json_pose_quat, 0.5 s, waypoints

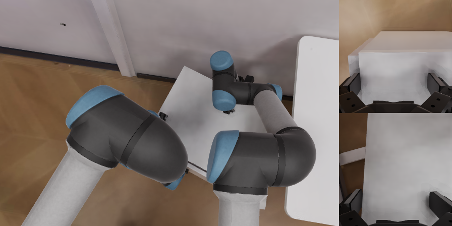R 702 -146 -275, -20 -39 -90, -95 32 7, 85. L 526 151 -274, 6 -6 -100, 95 -31 8, 85. Camera 320 69 989, 23 4 -97, 16 -99 0
{"right": {"position": [0.702, -0.146, -0.275], "rotation": [0.202, 0.575, -0.786, 0.102], "gripper": 0.085}, "left": {"position": [0.526, 0.151, -0.274], "rotation": [0.040, 0.811, 0.584, 0.009], "gripper": 0.085}}

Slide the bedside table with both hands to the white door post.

{"right": {"position": [0.695, -0.143, -0.276], "rotation": [0.201, 0.574, -0.787, 0.104]}, "left": {"position": [0.529, 0.148, -0.275], "rotation": [0.040, 0.811, 0.584, 0.008]}}
